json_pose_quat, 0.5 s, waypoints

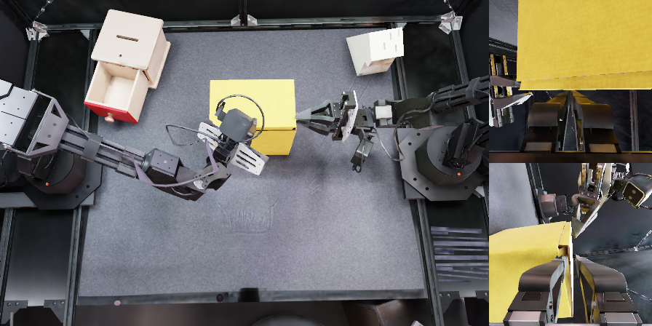R 57 -111 189, -4 100 -1, 14 1 99, 9. L 50 -10 200, 74 -51 -43, 57 82 1, 0. Camera -285 9 1010, 29 0 -96, -2 -100 -1
{"right": {"position": [0.057, -0.111, 0.189], "rotation": [0.062, -0.037, -0.709, -0.702], "gripper": 0.009}, "left": {"position": [0.050, -0.010, 0.200], "rotation": [0.508, 0.255, 0.808, -0.156], "gripper": 0.000}}

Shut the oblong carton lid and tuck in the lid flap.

{"right": {"position": [0.067, -0.161, 0.188], "rotation": [0.057, -0.049, -0.708, -0.703], "gripper": 0.034}, "left": {"position": [0.049, -0.011, 0.188], "rotation": [0.509, 0.260, 0.805, -0.159]}}
